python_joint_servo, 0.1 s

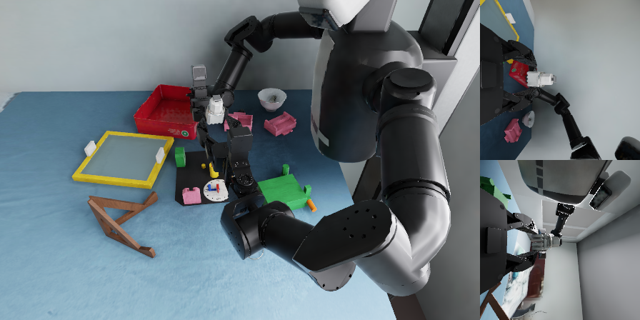R joints -76 -38 119 -80 -103 -55 75, 382 1 230, -29 90 33, 96 28 8, 46. L joints 97 107 60 -120 60 -40 -16, 374 37 252, 27 -96 12, -96 -28 -9, 59. Camera 315 703 724, -1 -73 -68, -100 1 0
right.servo_j([-1.319, -0.663, 2.074, -1.405, -1.789, -0.962, 1.317])
right.gripper.move(0.046)
left.servo_j([1.690, 1.871, 1.042, -2.093, 1.044, -0.696, -0.271])
left.gripper.move(0.059)

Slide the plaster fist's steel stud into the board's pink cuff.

right.servo_j([-1.322, -0.662, 2.071, -1.400, -1.788, -0.966, 1.316])
right.gripper.move(0.000)
left.servo_j([1.693, 1.856, 1.036, -2.092, 1.044, -0.703, -0.290])
left.gripper.move(0.060)
